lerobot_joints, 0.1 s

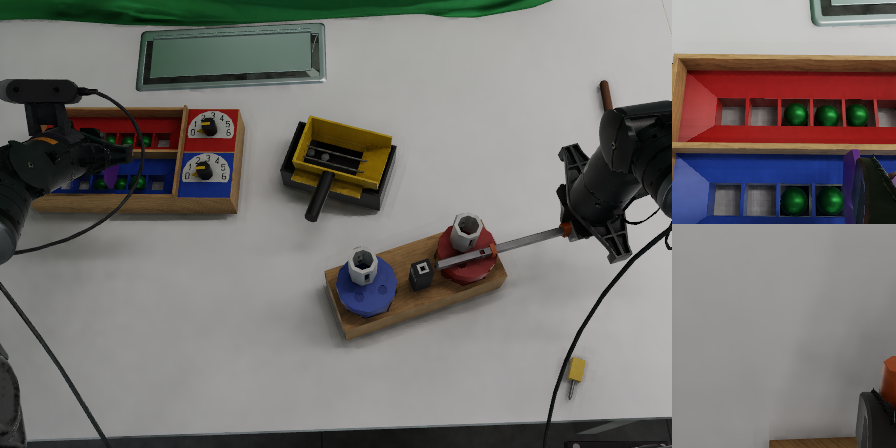R joints 3 93 -63 0 63 83, 293 -267 100, 0 -1 -100, -97 -23 0, 17. L joints 12 93 -60 -23 23 31, 424 335 141, 65 -3 -76, -6 -100 -1, 14. Camera -13 15 858, 39 2 -92, -4 -100 -4
{"right_j1.pos": 2.7, "right_j2.pos": 93.3, "right_j3.pos": -63.0, "right_j4.pos": 0.4, "right_j5.pos": 63.3, "right_j6.pos": 82.6, "right_grip.pos": 17, "left_j1.pos": 11.8, "left_j2.pos": 92.7, "left_j3.pos": -59.5, "left_j4.pos": -22.9, "left_j5.pos": 22.8, "left_j6.pos": 30.8, "left_grip.pos": 15}

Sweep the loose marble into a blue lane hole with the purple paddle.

{"right_j1.pos": 5.4, "right_j2.pos": 92.9, "right_j3.pos": -62.6, "right_j4.pos": 0.1, "right_j5.pos": 63.0, "right_j6.pos": 85.4, "right_grip.pos": 3, "left_j1.pos": 11.5, "left_j2.pos": 94.6, "left_j3.pos": -57.4, "left_j4.pos": -27.5, "left_j5.pos": 19.5, "left_j6.pos": 35.6, "left_grip.pos": 3}
